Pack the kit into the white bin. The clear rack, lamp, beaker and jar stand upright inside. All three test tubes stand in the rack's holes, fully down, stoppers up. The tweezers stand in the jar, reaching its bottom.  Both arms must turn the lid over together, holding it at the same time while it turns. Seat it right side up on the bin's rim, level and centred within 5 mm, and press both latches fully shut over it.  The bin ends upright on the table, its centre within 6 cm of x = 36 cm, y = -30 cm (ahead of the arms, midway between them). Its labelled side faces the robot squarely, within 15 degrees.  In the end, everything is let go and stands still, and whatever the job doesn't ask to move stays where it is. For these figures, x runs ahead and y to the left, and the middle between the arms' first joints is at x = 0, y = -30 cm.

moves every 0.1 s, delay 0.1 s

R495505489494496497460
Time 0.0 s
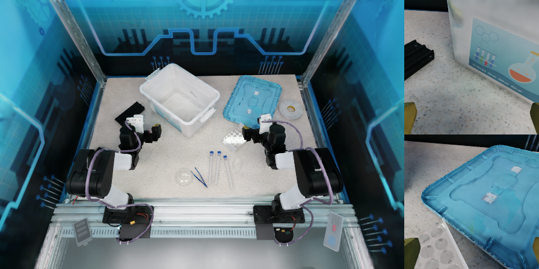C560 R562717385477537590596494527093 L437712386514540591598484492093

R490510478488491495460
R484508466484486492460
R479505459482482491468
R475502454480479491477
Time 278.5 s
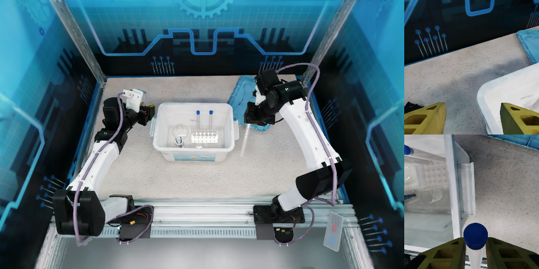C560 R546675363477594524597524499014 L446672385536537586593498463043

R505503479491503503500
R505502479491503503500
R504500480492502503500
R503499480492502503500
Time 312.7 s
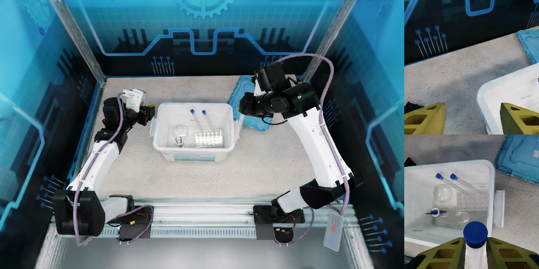C560 R538653362470582549595530509014 L446672385536537586593498463043

R521544481480505497500
R520543481481505497500
R516535483483504498500
R514532484485503498500
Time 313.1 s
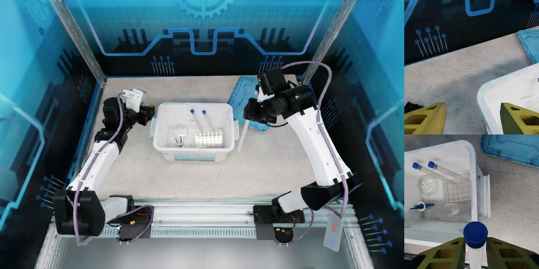C560 R543663360474588540596528501014 L446672385536537586593498463043

R512530485486503498500
R512532485486503497500
R511529486487503497500
R510525487488502498500
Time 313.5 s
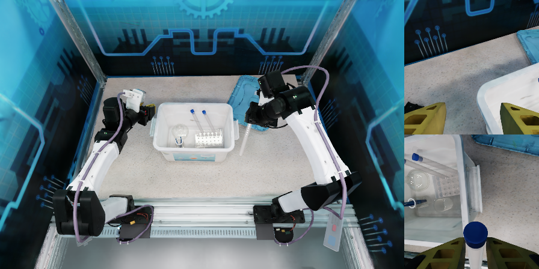C560 R545668359476591535596527496014 L446672385536537586593498463043

R509524488489502498500
R509524488489502498500
R508524488489502498500
R509523489489502498500
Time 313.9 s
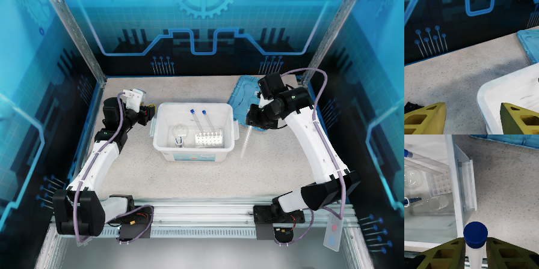C560 R547671358477592531596526494014 L446672385536537586593498463043

R508520489490502499500
R507518490491502499500
R505517490492501499500
R505516490492501499500
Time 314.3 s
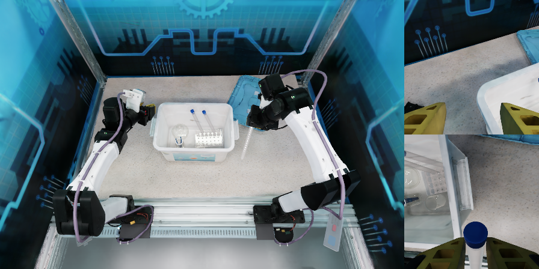C560 R548673358477593530596526493014 L446672385536537586593498463043

R505515490492501499500
R505515490492501499500
R504512491493501499500
R503508493495501499500
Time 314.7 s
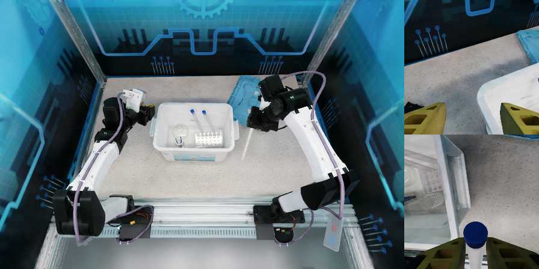C560 R548675358477594527596526491014 L446672385536537586593498463043

R502505494496500499500
R502504495497500499500
R502503496
R501502497
